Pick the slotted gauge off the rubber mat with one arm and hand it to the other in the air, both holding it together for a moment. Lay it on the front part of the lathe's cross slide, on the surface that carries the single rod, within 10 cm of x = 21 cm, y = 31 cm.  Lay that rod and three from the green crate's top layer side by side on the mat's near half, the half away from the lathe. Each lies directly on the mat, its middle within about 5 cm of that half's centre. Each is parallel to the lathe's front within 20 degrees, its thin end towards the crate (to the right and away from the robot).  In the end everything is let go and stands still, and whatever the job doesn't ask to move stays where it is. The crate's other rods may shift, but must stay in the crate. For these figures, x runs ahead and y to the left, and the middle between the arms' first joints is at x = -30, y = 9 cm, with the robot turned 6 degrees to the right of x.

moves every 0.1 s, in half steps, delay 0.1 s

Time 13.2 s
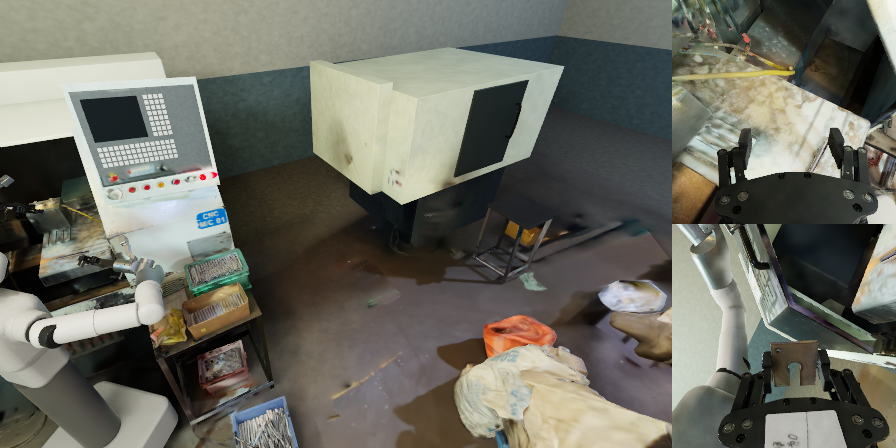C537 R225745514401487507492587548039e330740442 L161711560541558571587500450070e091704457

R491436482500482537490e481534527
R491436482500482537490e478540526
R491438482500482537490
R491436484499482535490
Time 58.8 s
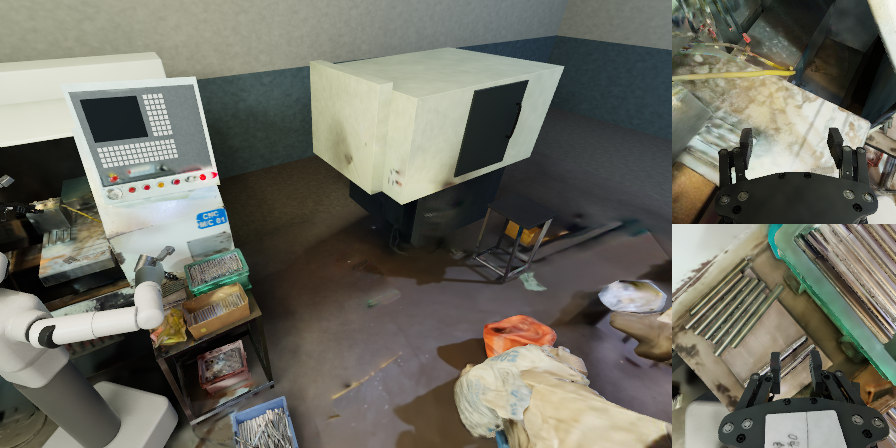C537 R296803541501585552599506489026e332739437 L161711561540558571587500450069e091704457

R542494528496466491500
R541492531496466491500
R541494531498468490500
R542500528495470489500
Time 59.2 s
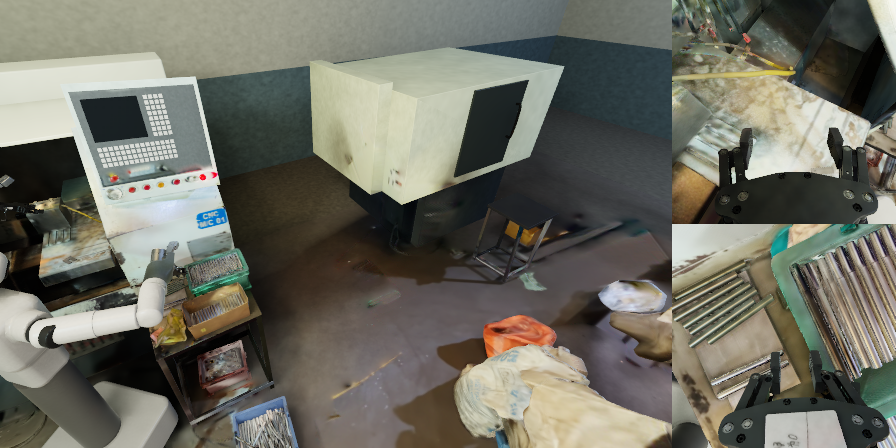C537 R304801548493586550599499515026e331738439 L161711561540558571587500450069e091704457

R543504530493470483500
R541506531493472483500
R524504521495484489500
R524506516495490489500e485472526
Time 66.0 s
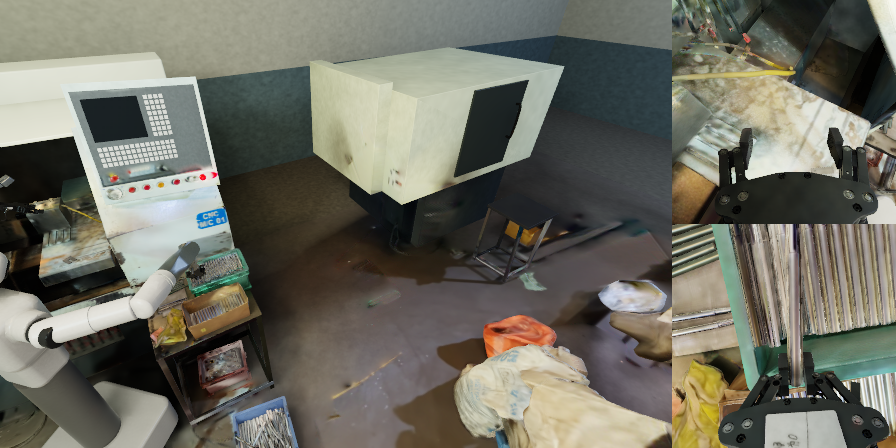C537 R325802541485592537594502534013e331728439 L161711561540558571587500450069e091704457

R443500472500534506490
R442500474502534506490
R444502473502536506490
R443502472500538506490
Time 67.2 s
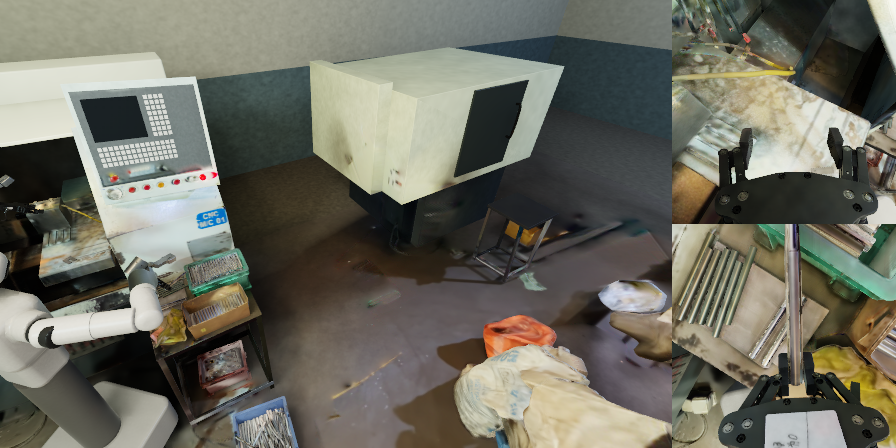C537 R294804526508591541588513454013e333737433 L161711561540558571587500450069e091704457

R450536478502534506490
R459552478502532504490
R466564481499532503490
R475552487499522503490e484538524
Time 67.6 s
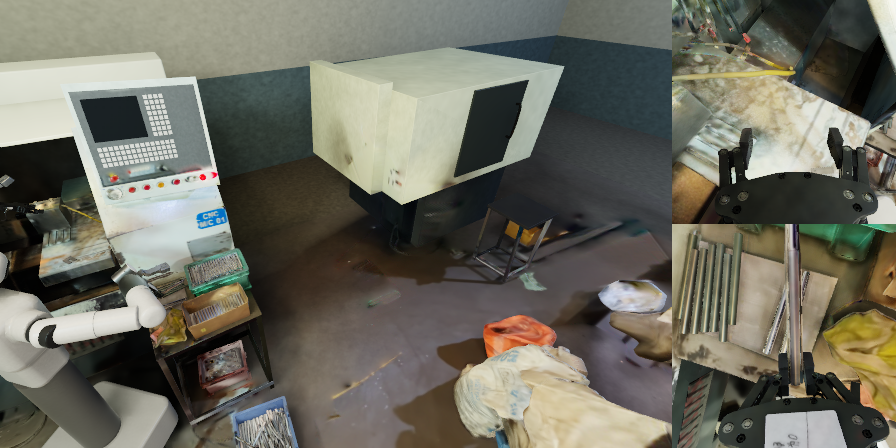C537 R286812522516590540573516433013e330742439 L161711561540558571587500450069e091704457

R484554492499516503490e485542515
R491564493501520502490
R492572490500520500490
R491566493498518501490
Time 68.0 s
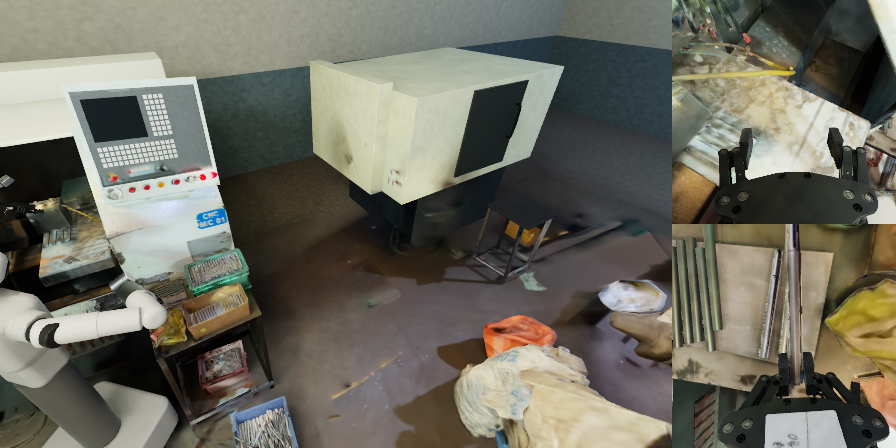C537 R283824520521590537562517424013e327749444 L161711561540558571587500450069e091704457

R493556494498514501490
R495544498500512500490
R497536497500510500490
R497528499500506500490
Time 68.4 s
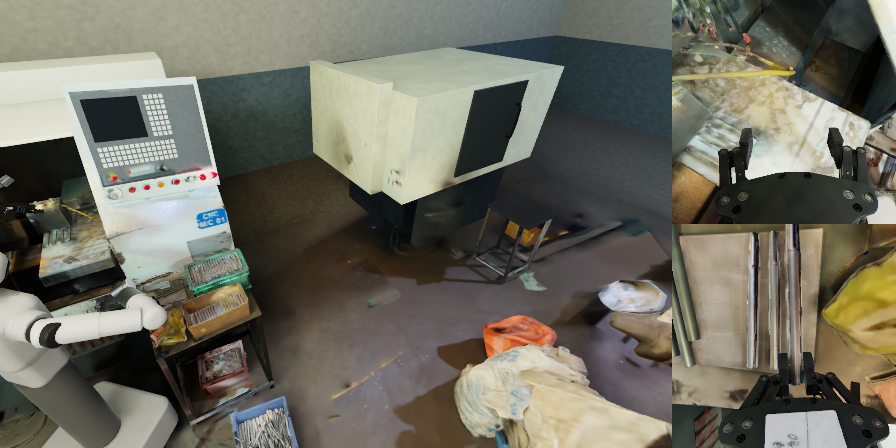C537 R282833519524591534555517418013e324754446 L161711561540558571587500450069e091704457

R499516498
R500512500502504499490
R499512503
R498516501
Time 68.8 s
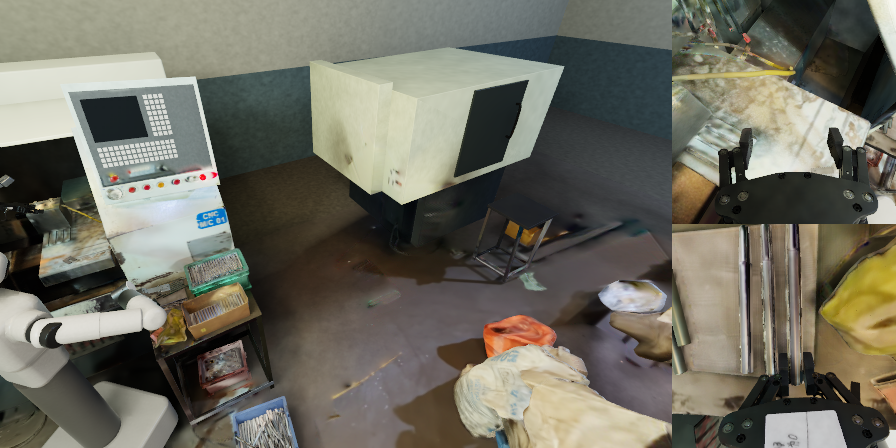C537 R281838519525591534552517416013e323756447 L161711561540558571587500450069e091704457

R501514502
R501514502
R501514502
R501508502
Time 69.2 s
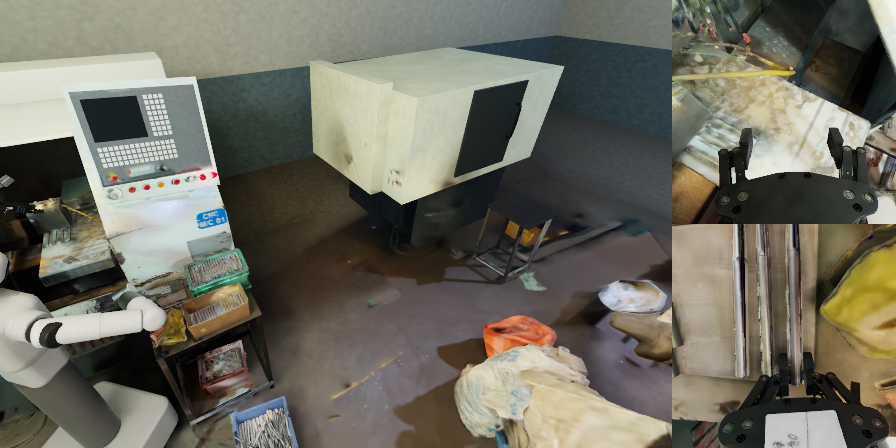C537 R281841518525591534552517416013e322758447 L161711561540558571587500450069e091704457

hold
hold
hold
R501500502501502502514
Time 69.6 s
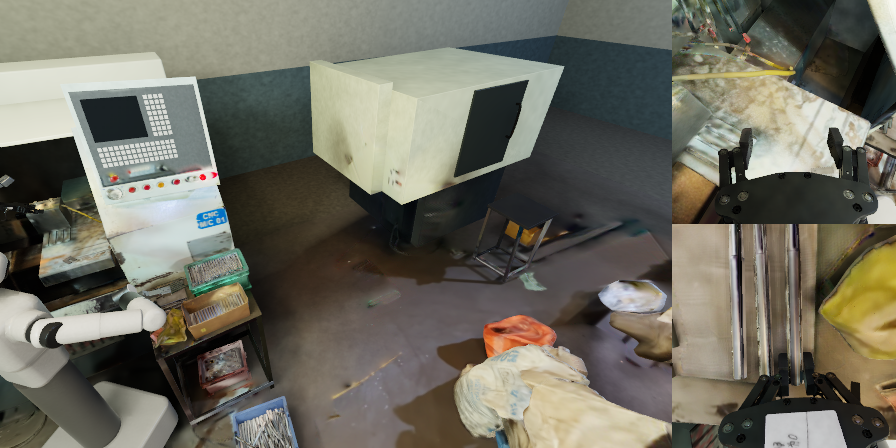C537 R281842518525591534552517416013e322758447 L161711561540558571587500450069e091704457

R501500502501502502506
hold
hold
hold
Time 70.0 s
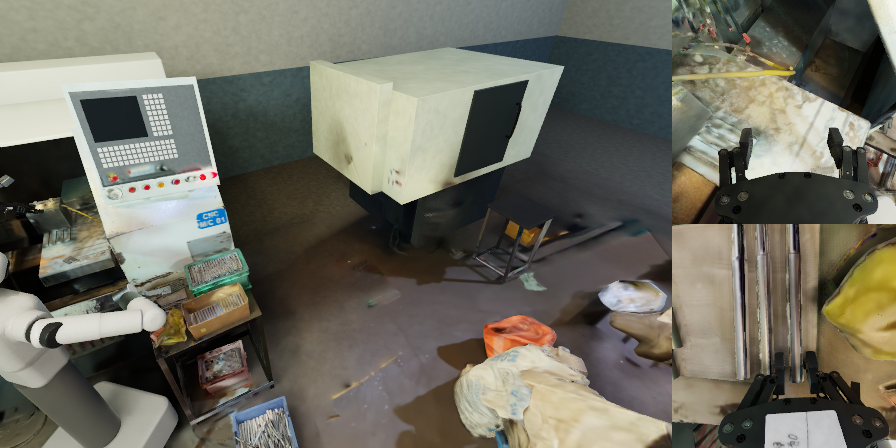C537 R281841519525591534551518416019e322758447 L161711561540558571587500450069e091704457

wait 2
R500474500
R500448500
R502418514503488497500
R504404524505478496500
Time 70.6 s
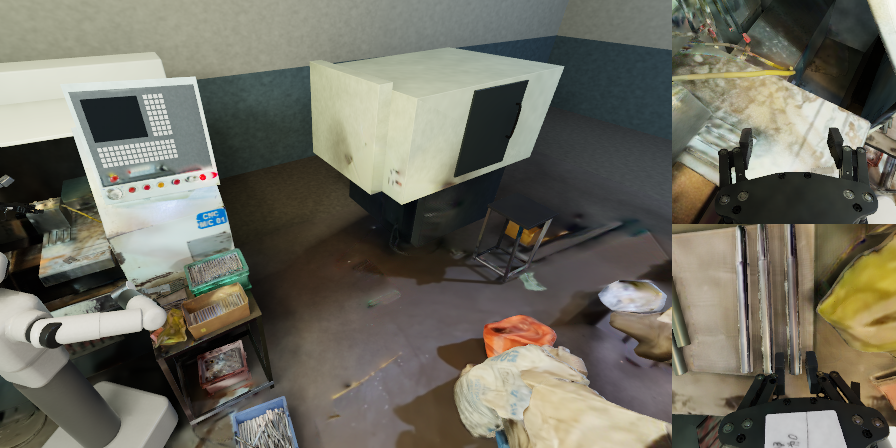C537 R281835518525591534552517416018e324755447 L161711561540558571587500450069e091704457

R506398536508470494500
R510400541510466492500
R517418541507464491500
R521432541507462491500
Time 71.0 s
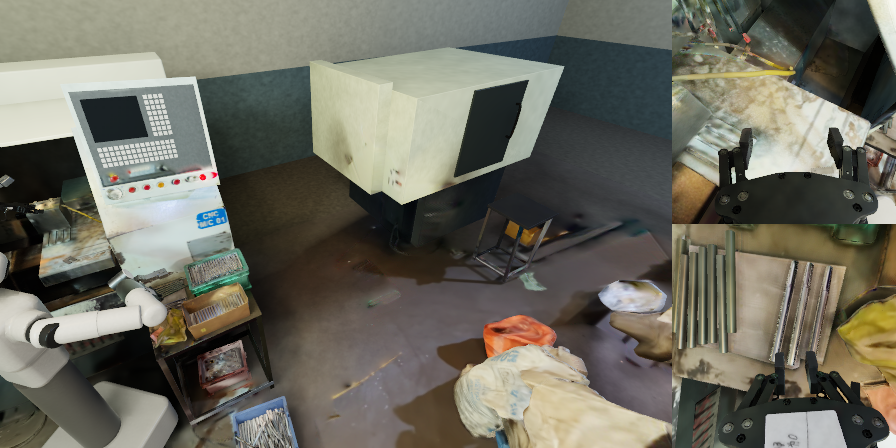C537 R282819524521589541567517428018e327748445 L161711561540558571587500450069e091704457

R528450536505462491500
R534458536503464492500
R538468534502466490500
R539472536502464490500
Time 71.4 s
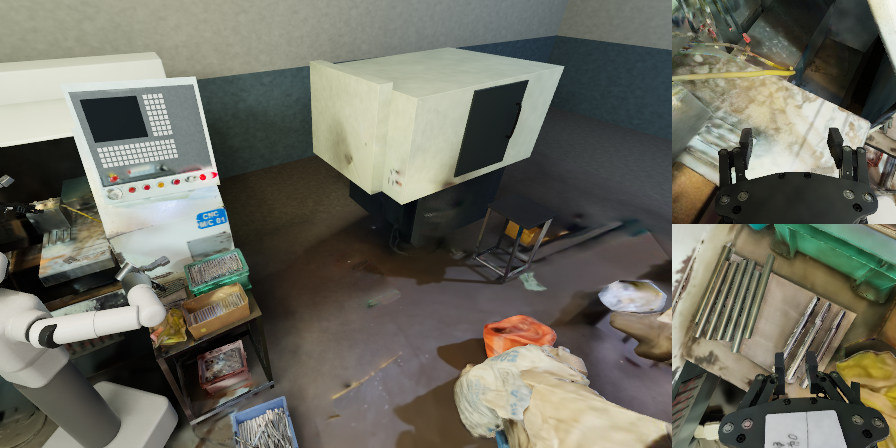C537 R287808532512586549587514454018e330741440 L161711561540558571587500450069e091704457

R540478533501464491500e506496482
R543482532500466489500e505500487
R541488531499464492500
R541490531499464492500
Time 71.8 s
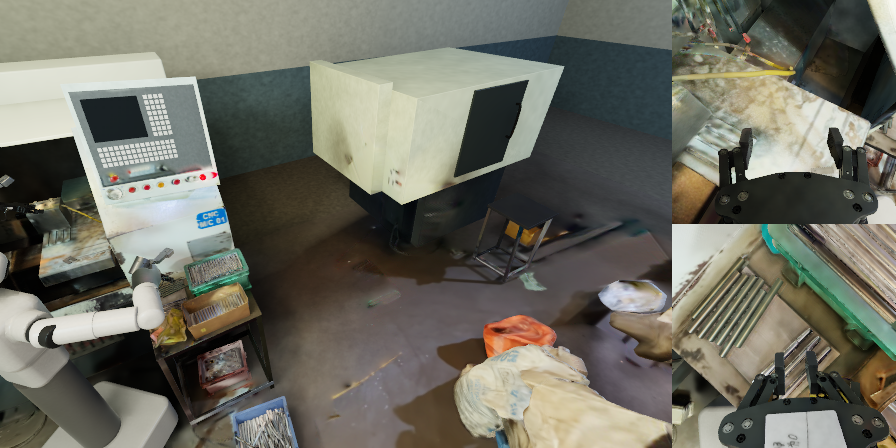C537 R294804539504586552598508480018e332739437 L161711561540558571587500450069e091704457

R546488533499466492500
R543490532499464492500
R543492532499464492500
R543494530497464493500
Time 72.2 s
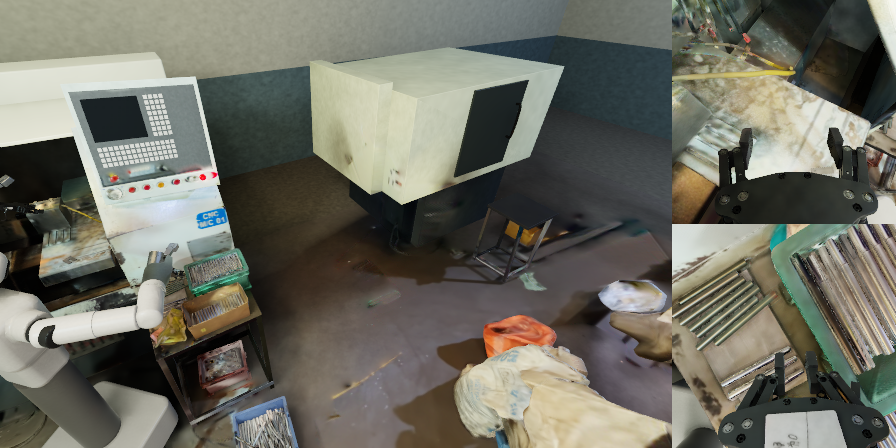C537 R302802545494586551600502508018e332738438 L161711561540558571587500450069e091704457

R546500528494464492500
R551502529492464492500
R549508523491472495500
R543510519491480495500
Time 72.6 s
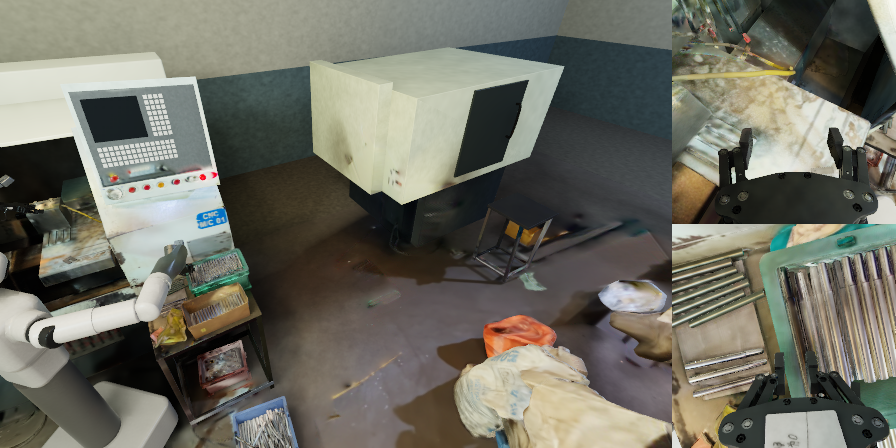C537 R311803550485588545594499534018e329734443 L161711561540558571587500450069e091704457

R534512514492484497500
R526510511495488498500
R520506507497494497500
R513506505497494497500
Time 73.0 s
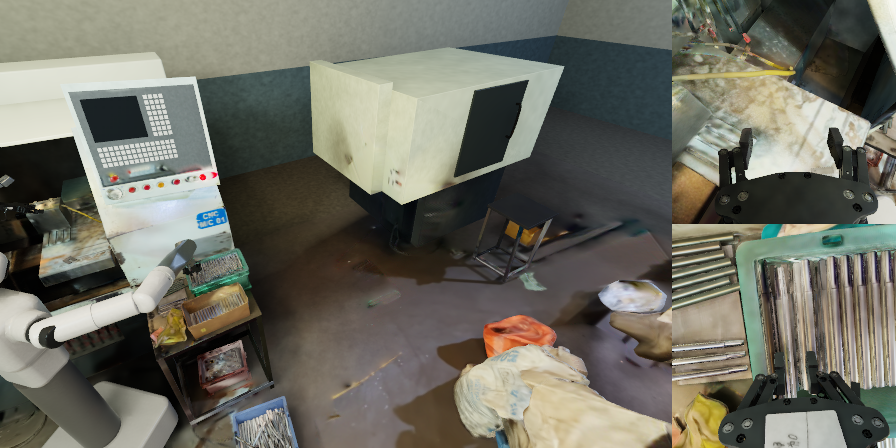C537 R318805553482590539590500544018e326731449 L161711561540558571587500450069e091704457

R511504506497492499500
R511506506497494499500
R513506505497494497500
R510506504497494499500
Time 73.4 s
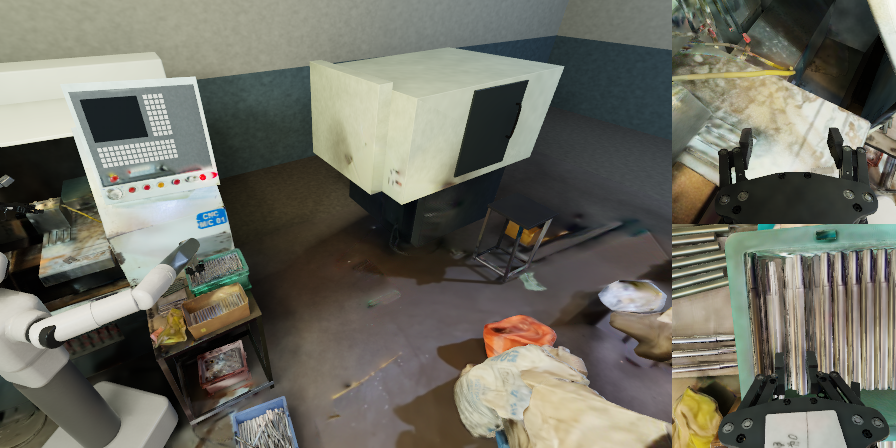C537 R320806553480591536588500548018e324730452 L161711561540558571587500450069e091704457

R511504506497494499500
R508504503
hold
hold
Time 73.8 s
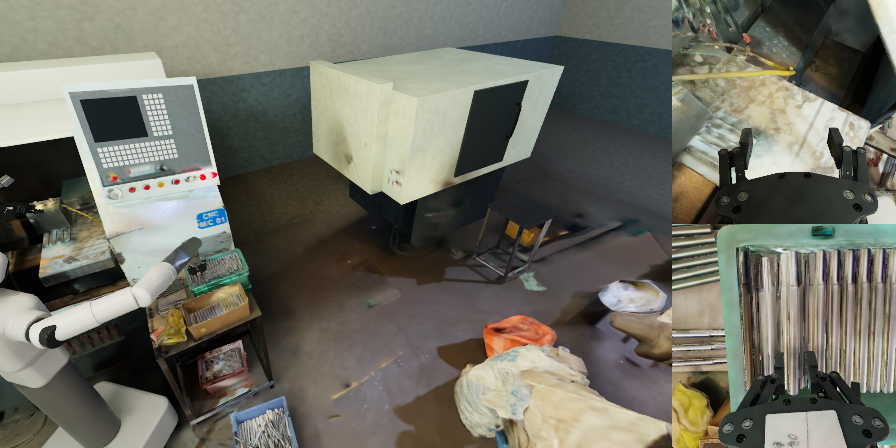C537 R322807554480592534586500551018e323730455 L161711561540558571587500450069e091704457

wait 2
R497512503
R498526505
R496530506
R494526507
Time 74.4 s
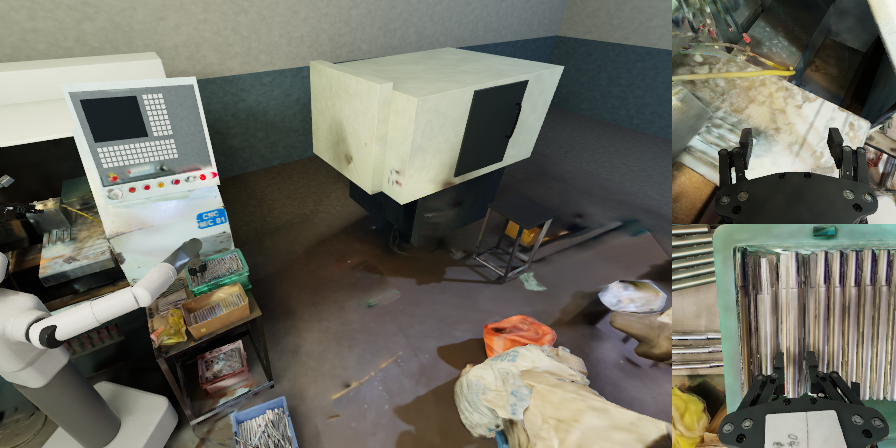C537 R322810555480592534586500551018e322732456 L161711561540558571587500450069e091704457

R494516507
R495512504
R497506503
R499504503
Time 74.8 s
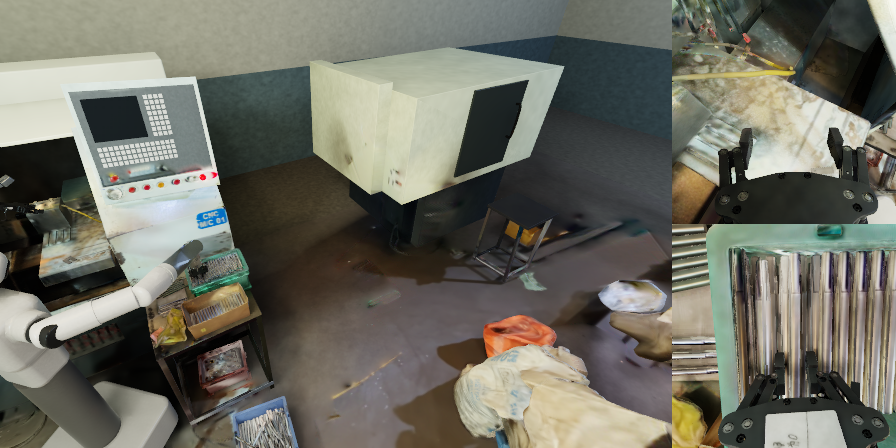C537 R321813556480592534586500551018e321733458 L161711561540558571587500450069e091704457

R500504500500500500482
R499504498500500500483
R499502498500500500489
R499502498498500501489
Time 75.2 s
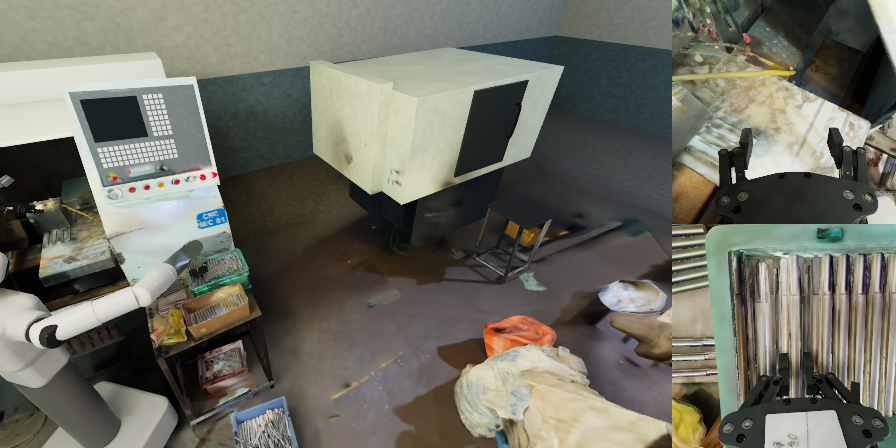C537 R321813556480592534586500551012e321733458 L161711561540558571587500450069e091704457

R499502498498500501489
R500478500
R500452500
R490434496501510502490
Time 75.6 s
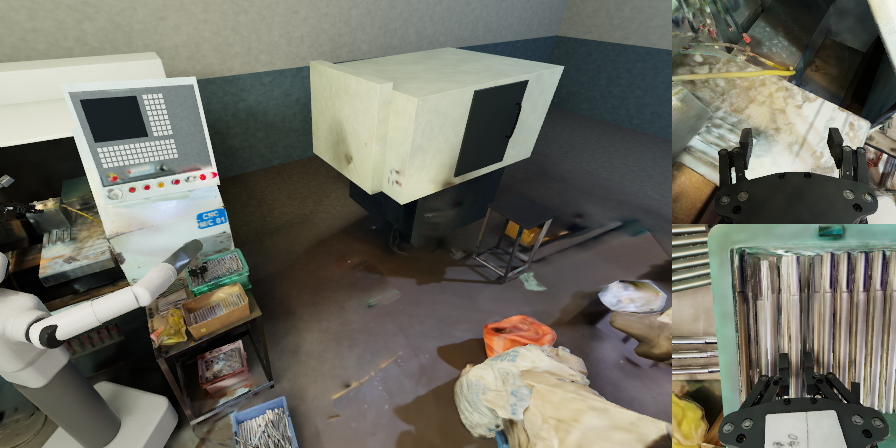C537 R321811556480592533586501551012e321733457 L161711561540558571587500450069e091704457

R481430491503522501490
R467456483502530506490e532508452
R459480480503534507490e529530455
R454498473501536508490
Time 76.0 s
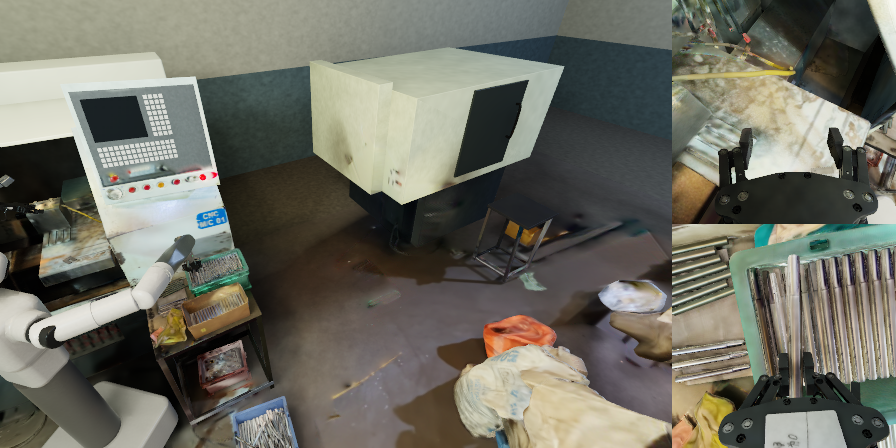C537 R317802553485592537594502534012e325731451 L161711561540558571587500450069e091704457

R455500471500536506490
R454500473501534508490
R456502473501536508490
R455500471500538506490e511498478
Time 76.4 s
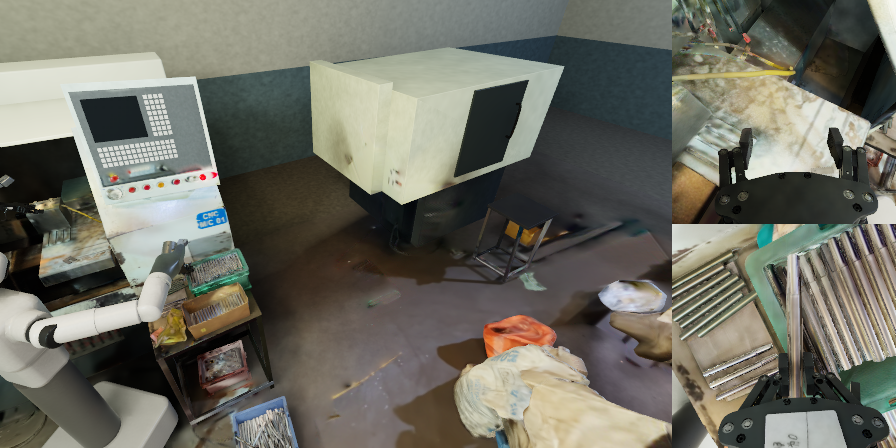C537 R309802548491591540599506509012e328739445 L161711561540558571587500450069e091704457

R455500471500542506490e508484484
R461500468499540503490
R463500472500536504490
R460502477502536504490
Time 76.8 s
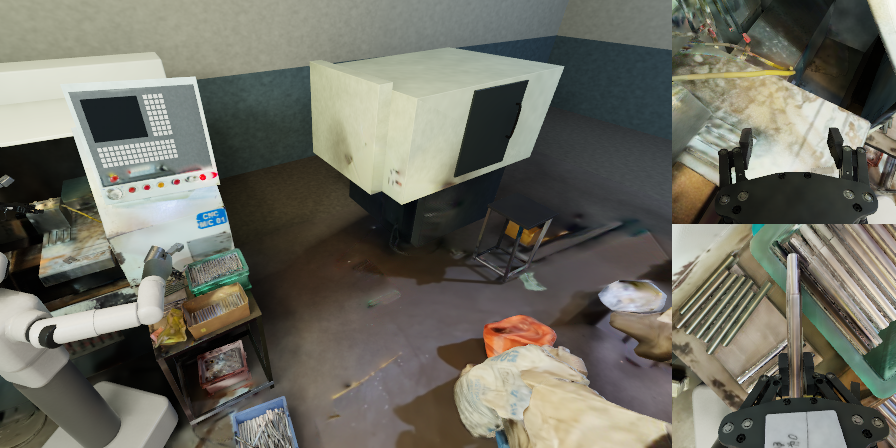C537 R301803543499591542598509483012e330739442 L161711561540558571587500450069e091704457

R461506479502536504490
R455514480500534506490
R454518482500534506490
R457528485500534504490
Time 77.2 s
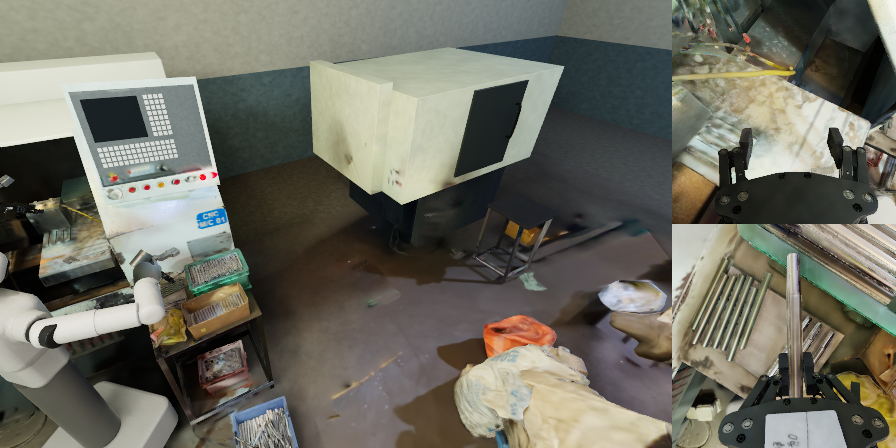C537 R293805538508591541588513454012e329741443 L161711561540558571587500450069e091704457

R456536488502534504490e480538525
R458552492502534504490e475548530
R457564496500532506490
R472546501500520504490
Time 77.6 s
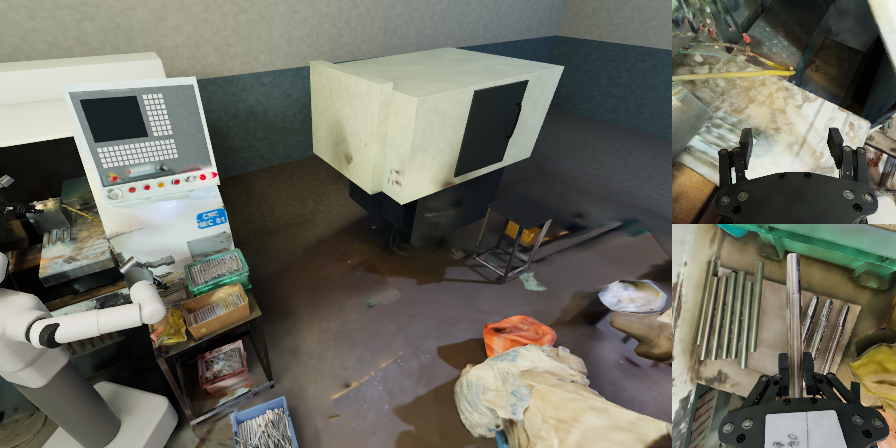C537 R286813536517591539572516433012e325748448 L161711561540558571587500450069e091704457

R483548505501516502490
R487558512502520499490
R480572510500518500490
R481564512501516502490
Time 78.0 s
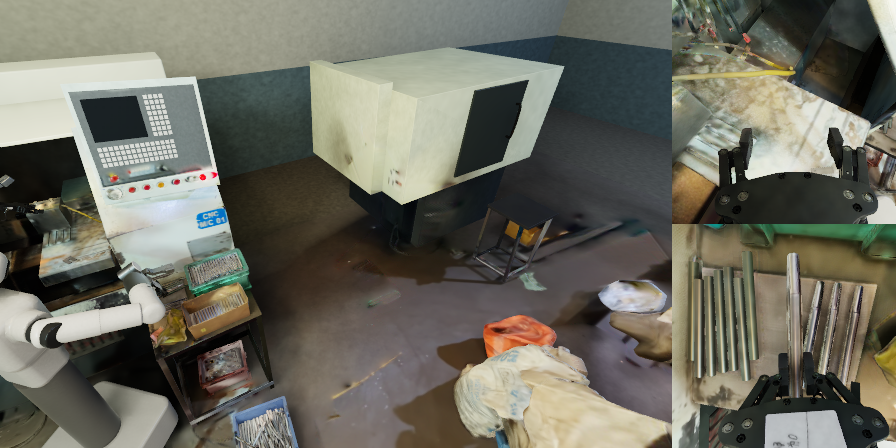C537 R282824537521591537562517423012e320754453 L161711561540558571587500450069e091704457

R487552510501514502490
R490542508500512500490
R492532508500510500490e478528509
R492526508500506500490e483526505
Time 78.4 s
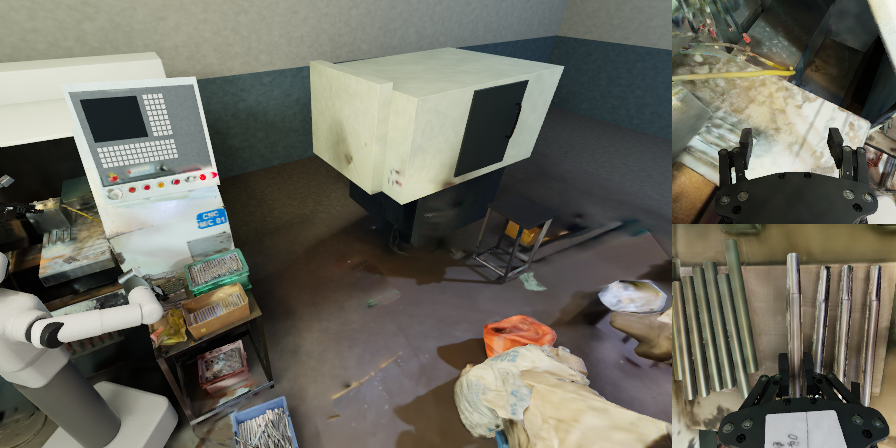C537 R280834538524591535555517418012e315759456 L161711561540558571587500450069e091704457

R493516505
R498510505
R500510506503502501490
R500512506
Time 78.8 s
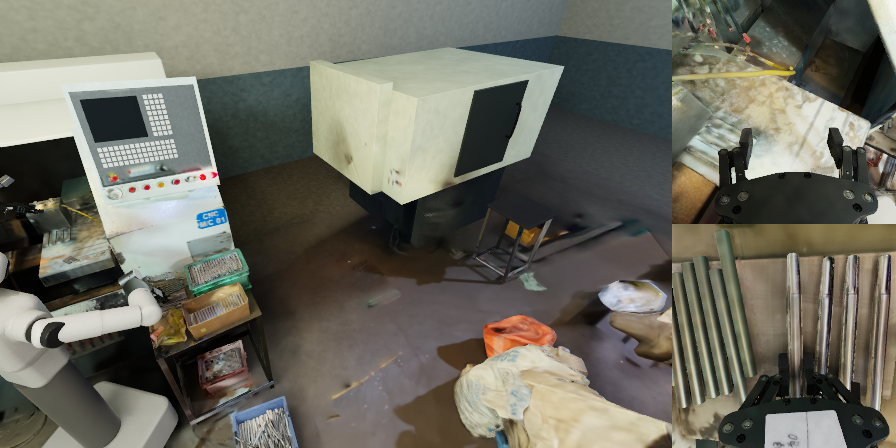C537 R279838538525591534552517416012e313762457 L161711561540558571587500450069e091704457

R498512505
R498512505502502499490
R500512504
R500508504
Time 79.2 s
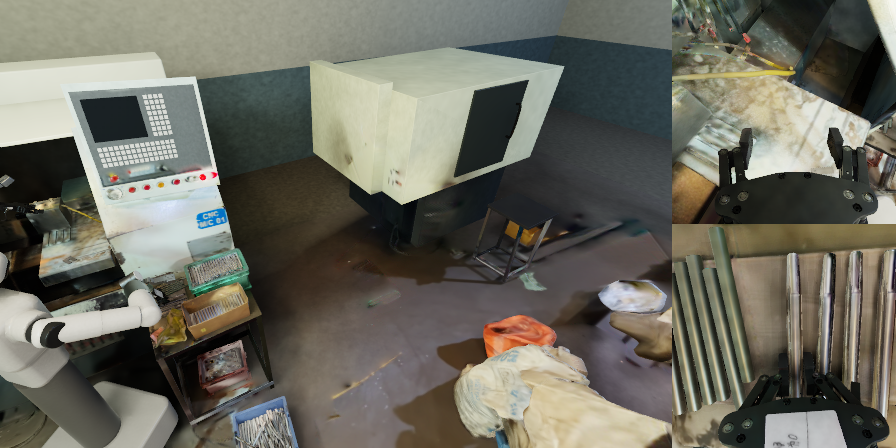C537 R278841538525591534551517416012e312764457 L161711561540558571587500450069e091704457

R500502506
R500498506
R500498504
R500498504
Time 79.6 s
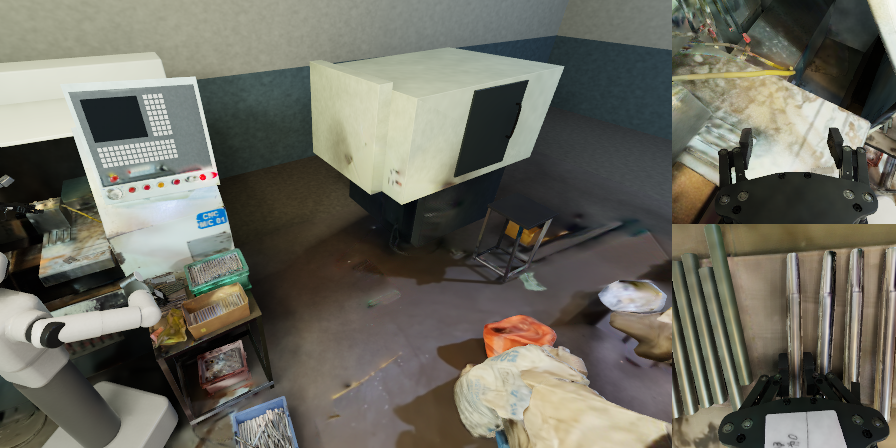C537 R279842538525591533551517416012e312764457 L161711561540558571587500450069e091704457

R500498504
R500498504
hold
hold
hold
R501498502500500500514
R500498500500500500507
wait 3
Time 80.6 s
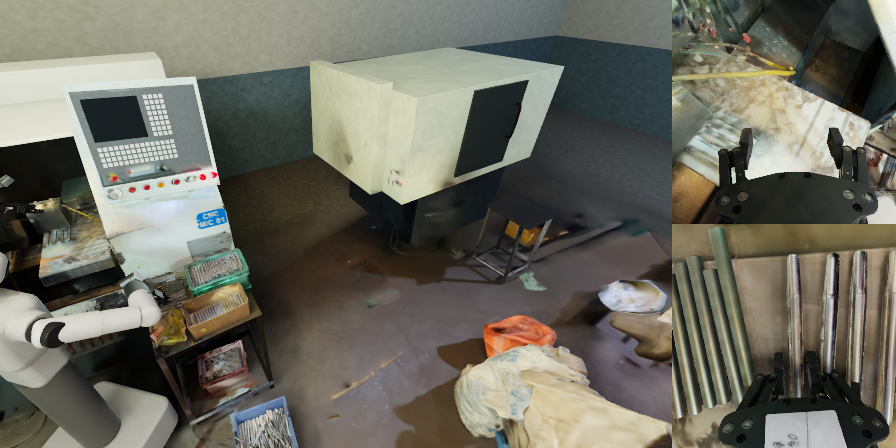C537 R278841539525591534551517416019e312764457 L161711561540558571587500450069e091704457

hold
R502478499
R502456499
R503430497502496499500
R504418490502490499500
R510410476504480498500
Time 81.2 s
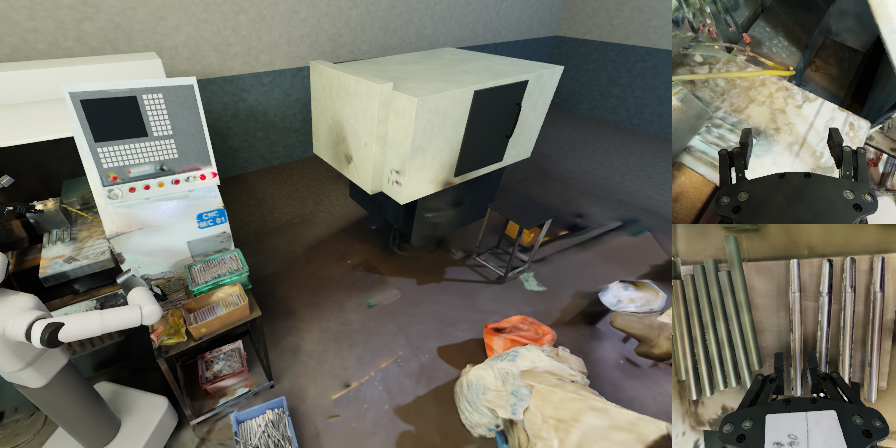C537 R278834538525591534552517416019e314761457 L161711561540558571587500450069e091704457

R514406466506472498500
R516422465506474498500
R513438473506478498500
R507468486502488499500
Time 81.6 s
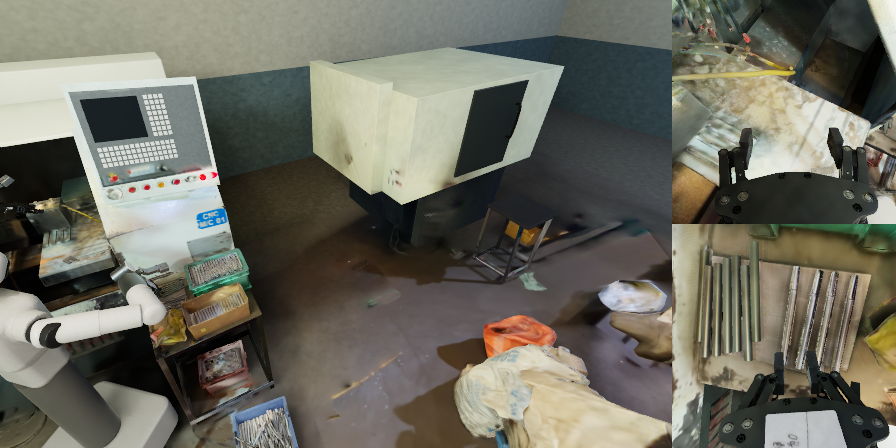C537 R280816532519589541567519428019e323751450 L161711561540558571587500450069e091704457

R505488496
hold
hold
hold
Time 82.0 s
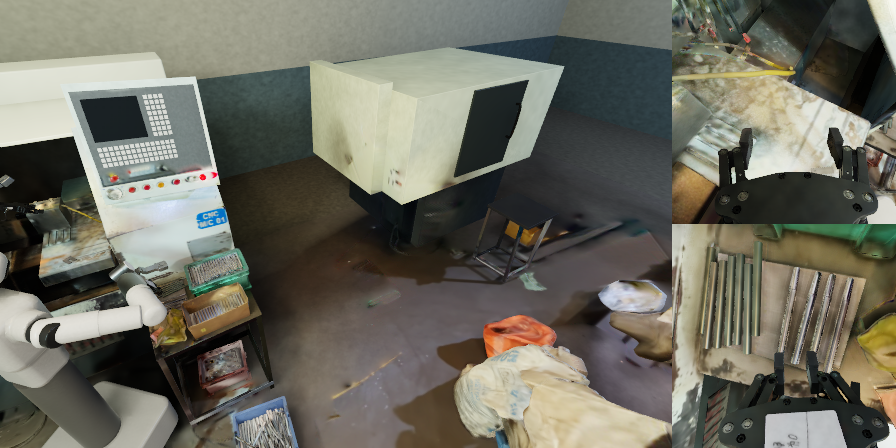C537 R280813530518589542569519430019e325750447 L161711561540558571587500450069e091704457

hold
hold
hold
hold
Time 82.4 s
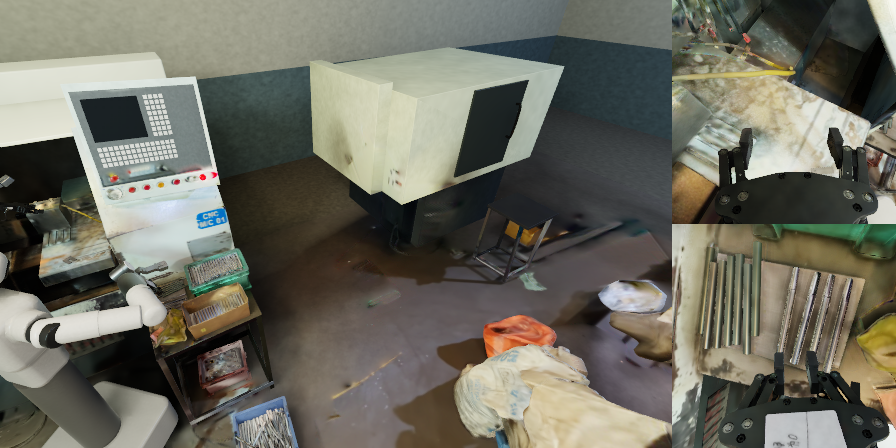C537 R281813530518589542569519430019e325750447 L161711561540558571587500450069e091704457

hold
hold
hold
hold
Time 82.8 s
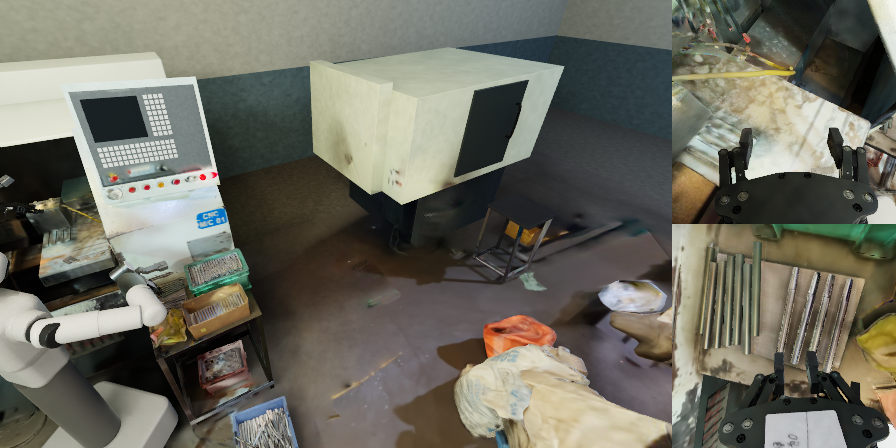C537 R281813530518589542569519430019e325750447 L161711561540558571587500450069e091704457

hold
hold
hold
hold
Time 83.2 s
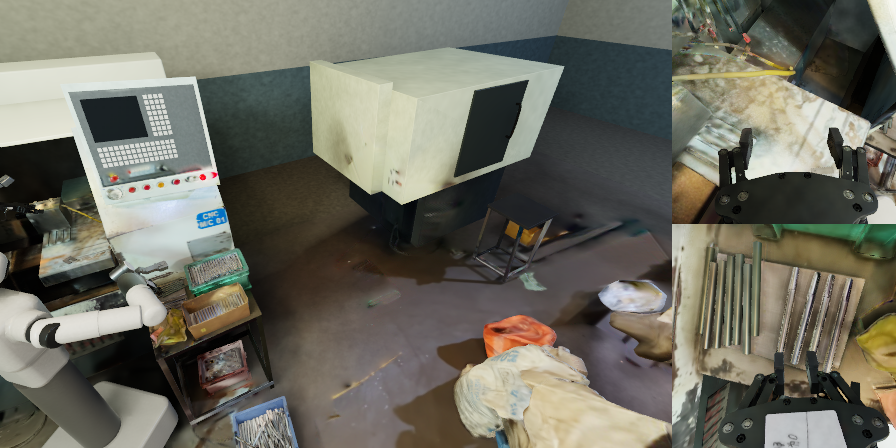C537 R281813530518589542569519430019e325750447 L161711561540558571587500450069e091704457

done
